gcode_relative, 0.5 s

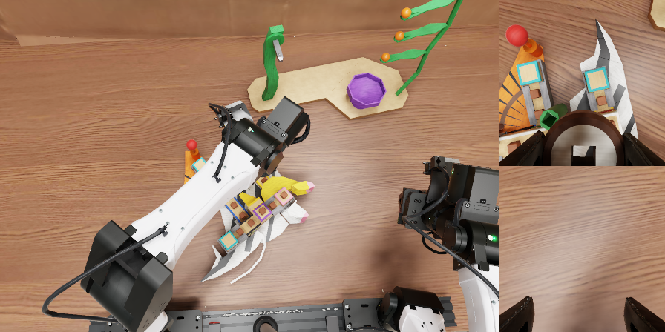R 211 -295 173, 47 -9 -88, -18 -98 0, 60. L 339 50 170, 42 18 -89, 38 -92 -1, 51. Camera 44 46 888, 34 -2 -94, -6 -100 0

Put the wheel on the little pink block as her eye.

T1 G91 G1 X0.0 Y-0.3 Z0.0 A0.0 B0.0 C0.0 S60.1
T2 G91 G1 X-31.4 Y-44.4 Z-0.5 A0.0 B0.0 C5.0 S8.8
